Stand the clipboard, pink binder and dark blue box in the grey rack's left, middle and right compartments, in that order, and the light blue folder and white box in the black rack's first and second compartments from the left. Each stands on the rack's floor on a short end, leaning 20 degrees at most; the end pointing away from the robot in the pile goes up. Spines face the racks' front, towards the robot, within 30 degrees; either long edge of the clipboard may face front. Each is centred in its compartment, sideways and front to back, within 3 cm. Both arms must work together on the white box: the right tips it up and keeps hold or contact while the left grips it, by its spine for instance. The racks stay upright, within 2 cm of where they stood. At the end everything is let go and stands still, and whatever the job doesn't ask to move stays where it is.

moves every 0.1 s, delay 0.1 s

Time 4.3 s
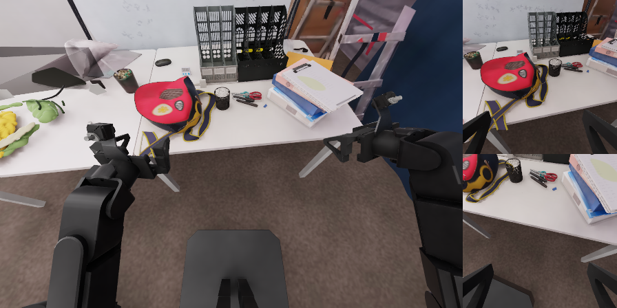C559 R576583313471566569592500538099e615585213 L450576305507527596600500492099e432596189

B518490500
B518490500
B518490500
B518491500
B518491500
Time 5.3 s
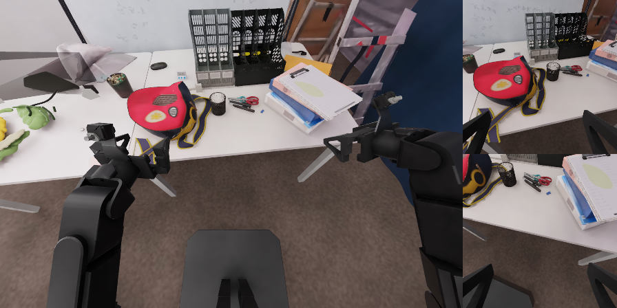C560 R577588316472566569593500537099e615589215 L451580309509527596600500491099e432601194

B518490500
B518490500
B518491500
B518491500
B518491500
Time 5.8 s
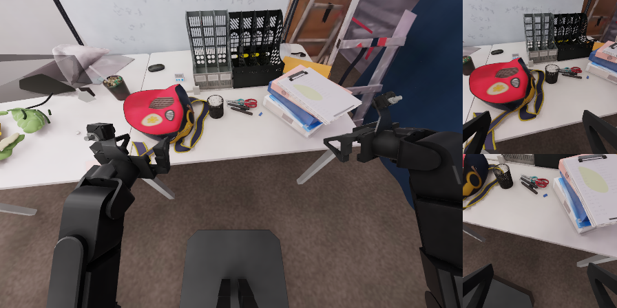C560 R575587314472566569593500537099e613589214 L449580307509527596600500491099e429600192

B518490500
B518490500
B518490500
B518490500
B519491500
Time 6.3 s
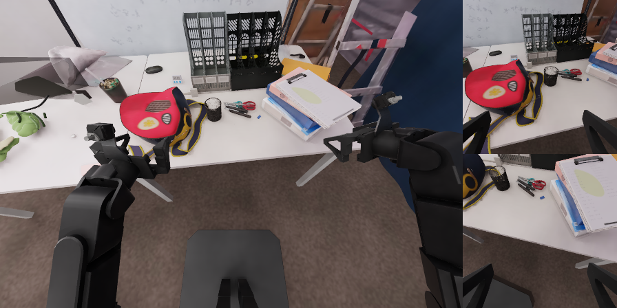C559 R576589321473566570593500536099e613590221 L449581315509527596600500490099e429602200

B519491500
B519491500
B518490500
B518490500
B518490500
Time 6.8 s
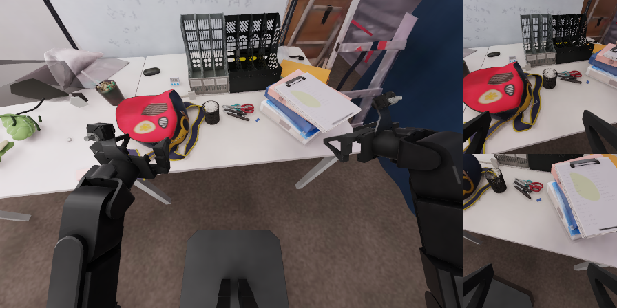C560 R576591314472566569593500538099e615592214 L450583306508527596600500492099e431604191

B518490500
B518490500
B518490500
B518491500
B519491500
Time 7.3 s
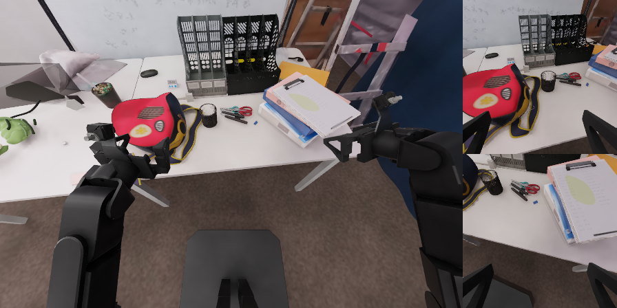C560 R578586319471566569593500538099e617588219 L452579311508527596600500492099e434599196

B519491500
B519490500
B518490500
B518490500
B518490500
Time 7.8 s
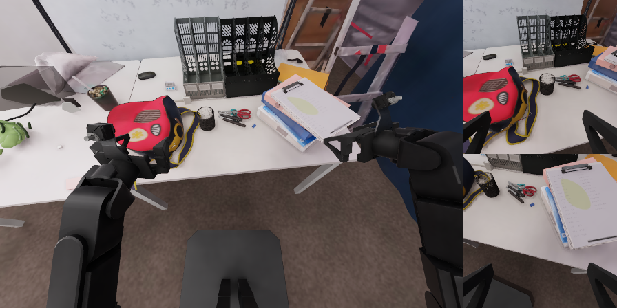C561 R573584311472566569593500538099e612586211 L447577303508527596600500492099e429597188

B518491500
B518491500
B518491500
B518490500
B518490500
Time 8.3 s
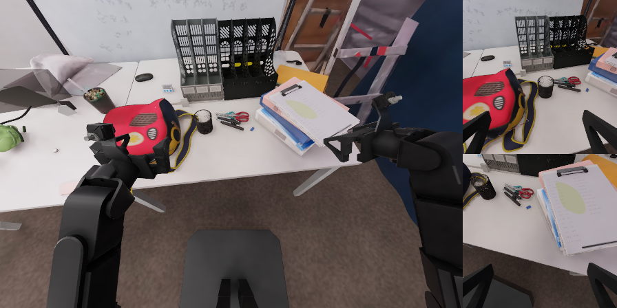C560 R572584315472566569593500537099e610585214 L446576308509527596600500491099e427597193

B519490500
B519490500
B519490500
B519490500
B518490500
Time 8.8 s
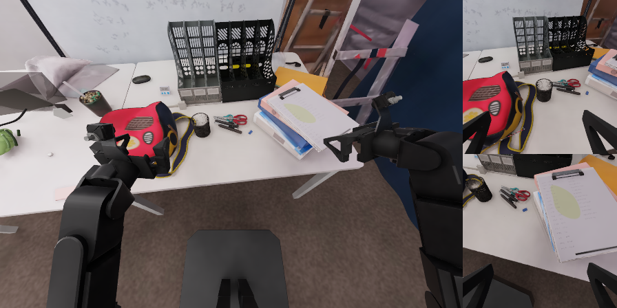C560 R573587314472566569593500537099e611588213 L446579306508527596600500492099e428600191

B518491500
B518491500
B518491500
B518491500
B518490500
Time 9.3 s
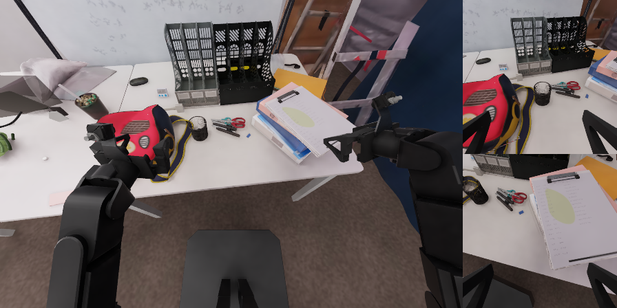C561 R576587315472566569593500538099e615589215 L449579307508527596600500492099e431600191

B518490500
B518490500
B519490500
B519490500
B519490500
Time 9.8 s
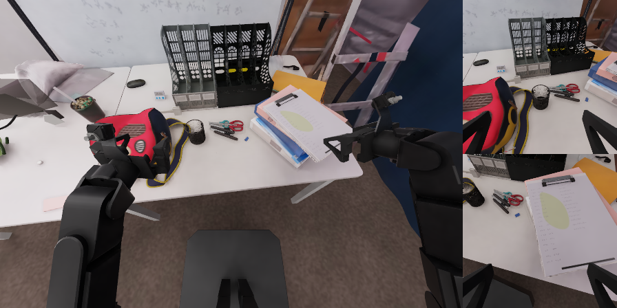C560 R575590315472566569593500537099e614592215 L449583307508527596600500492099e430603192

B518490500
B518491500
B518491500
B518491500
B518491500
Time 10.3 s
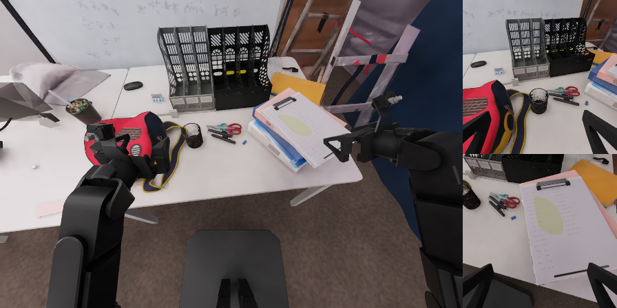C560 R574586318472566569593500537099e613588217 L448579310509527596600500491099e429600195

B518490500
B518490500
B518490500
B519490500
B519490500
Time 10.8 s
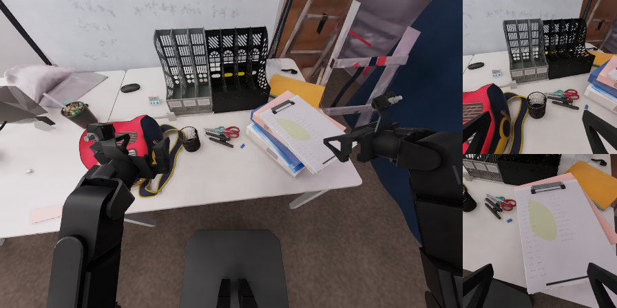C560 R576586316472566569593500537099e614588216 L450578309509527596600500491099e430599194

B519490500
B518490500
B518491500
B518491500
B518491500
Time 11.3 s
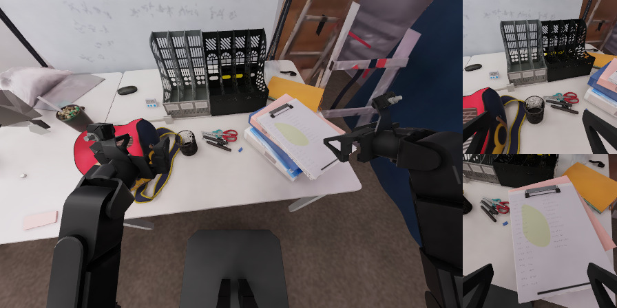C560 R575587316472566569593500537099e613588216 L449579309509527596600500491099e430600194

B518491500
B518490500
B518490500
B519490500
B519490500
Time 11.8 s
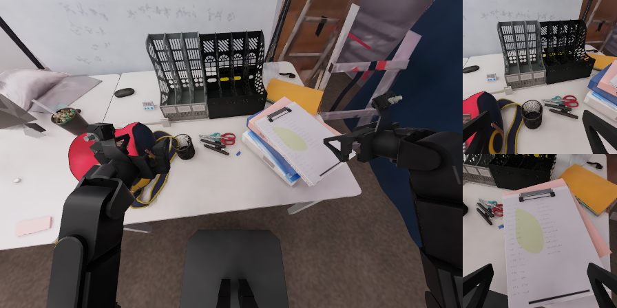C559 R576585319471566569593500538099e615587219 L450577310508527596600500492099e432598195

B519490500
B518490500
B518491500
B518491500
B518491500
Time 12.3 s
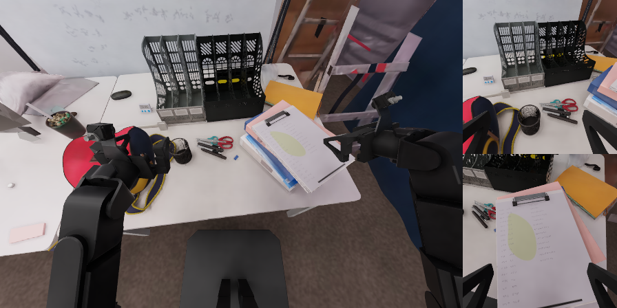C560 R576584317472566569593500537099e614586217 L449577310509527596600500491099e430597195

B518490500
B518490500
B519490501
B519490500
B519490500
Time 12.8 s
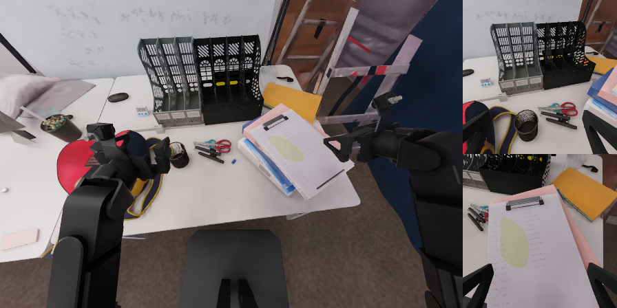C560 R577588321472566569593500537099e615590220 L450581314509527596600500491099e431601198

B518491500
B518491500
B518491500
B518490500
B518490500
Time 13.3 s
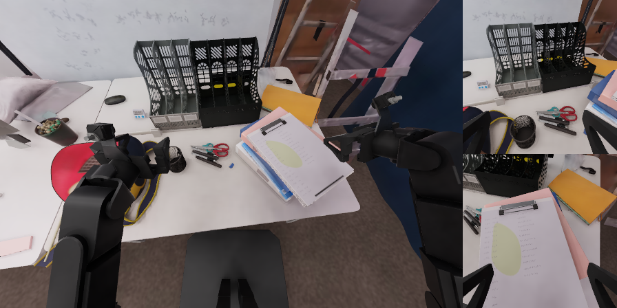C559 R576587317472566569593500537099e614589216 L449580310509527596600500491099e430600195

B518490500
B518490500
B519490500
B519491500
B519491500
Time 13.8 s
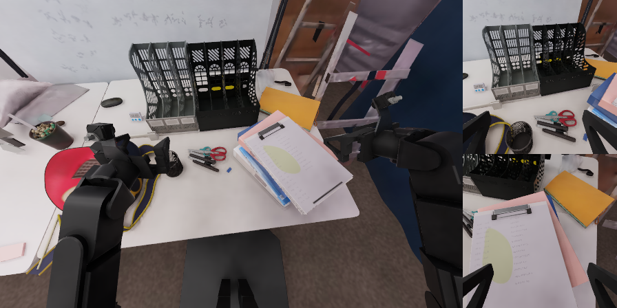C560 R576586318472566569593500537099e614587218 L450578310508527596600500492099e431599195

B518491500
B518490500
B518490500
B518490500
B518490500
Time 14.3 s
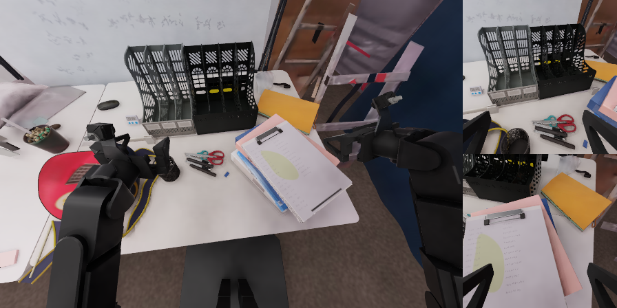C559 R576586318472566569593500537099e614588218 L450579311509527596600500491099e430599196

B518490500
B518490500
B519491500
B519491500
B519491500
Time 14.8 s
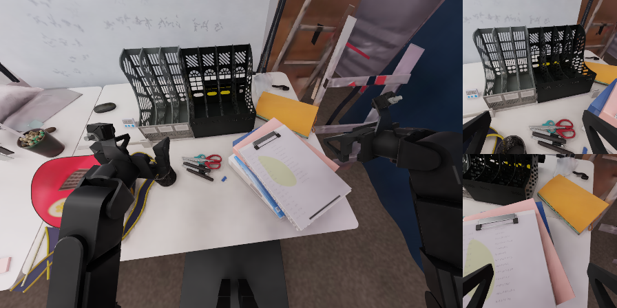C559 R581588320472566569593500537099e619590220 L455581313509527596600500491099e436601198

B518490500
B518490500
B518490500
B518490500
B518490500
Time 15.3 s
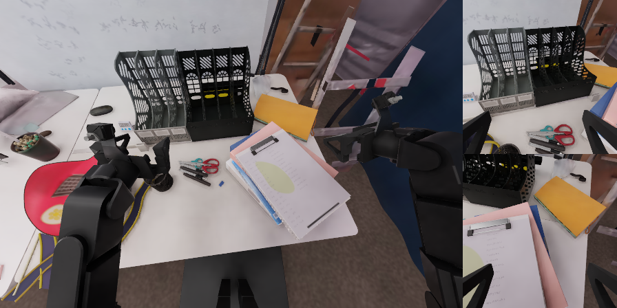C560 R576586318472566569593500537099e615588218 L450579310508527596600500492099e431599194

B518491500
B518491500
B519491500
B514493500
B510495500
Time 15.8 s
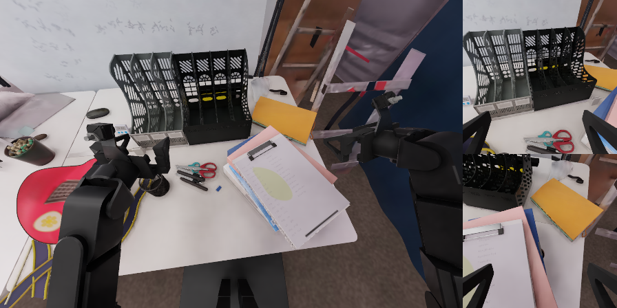C560 R575582315472566569593500537099e613583214 L449574308509527596600500491099e429595192

B505497500
hold
hold
hold
R500513499494496501477 L510509494497502493492
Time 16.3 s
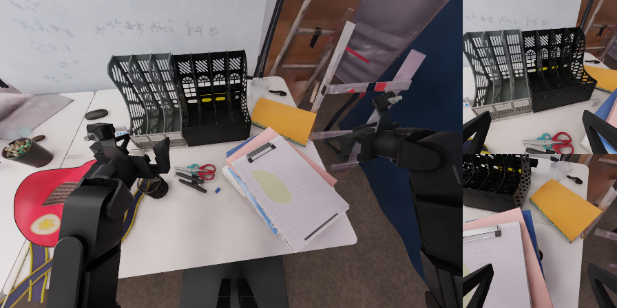C559 R575582318472566569593500537099e614583219 L449575311509527596600500491099e430595195

R499526499487493503477 L520517488494504486492
R503536500482493503465 L525524484492505484487
R502535503483493503477e521482519 L527525483491506482492
R502532505484493503465e522479522 L525527484490506483488
R504534502483492502478 L524527485491505484492
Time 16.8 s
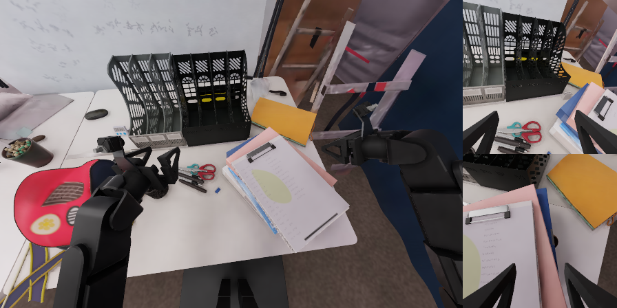C559 R573596317458579545586518548039e619578224 L459582305526532591594471483079e433594189

R503534503484494503468 L526527485491505483487
R501535503484494503480e511487526 L525528484490506484491
R500535502488496502484e510487522 L525527484490506484487
R505534502492497499500 L524527484490505484492e510495487
R497530498495499500500 L525527484491505483488
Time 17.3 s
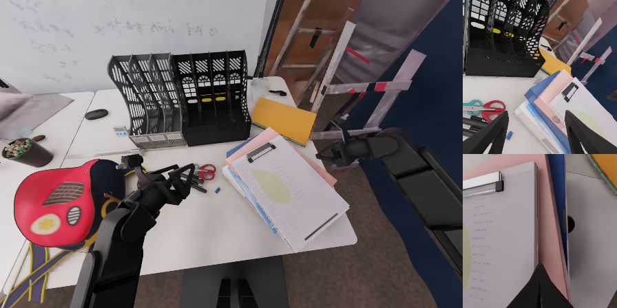C559 R573612317451584522579533552000e624573232 L472592298546532583579443479056e436591183

R491525497 L524527484490505483492
R482514492e497503499 L523528484490506484491
R480508487e499501497 L523526485491506484495
R478503483 L523528484490506484500
R476500483 L523527484489506484500
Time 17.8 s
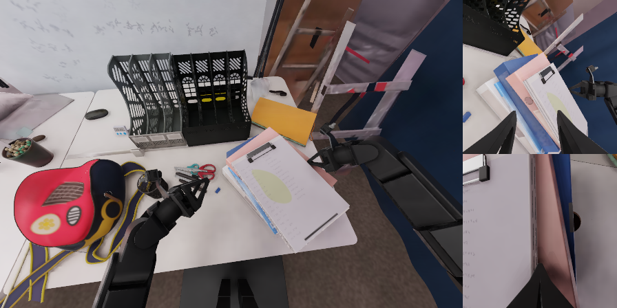C559 R568618315452585522580533549000e623575233 L483601291563525573555419480043e437590180

R474501482 L522527484489506485500
R471501482 L522525485490506484500
R472502480 L522525485490506484500
R471502480e495506494 L522526485490506484500
R477502484e498502497 L523524486490506484500
